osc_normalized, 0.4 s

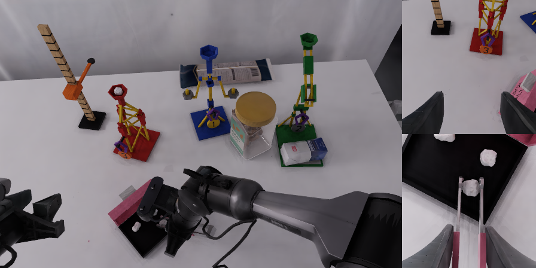R 236 70 43, 9 26 -96, 92 -38 -2, 27. L 233 293 213, 78 -15 -61, -19 -98 0, 47. Camera 3 5 707, 58 1 -82, -4 -100 -4

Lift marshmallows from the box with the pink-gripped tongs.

[-0.011, -0.129, 0.285, 0.012, -0.011, -0.027, 0.56, 0.000, 0.000, 0.000, 0.000, 0.000, 0.000, 0.09]
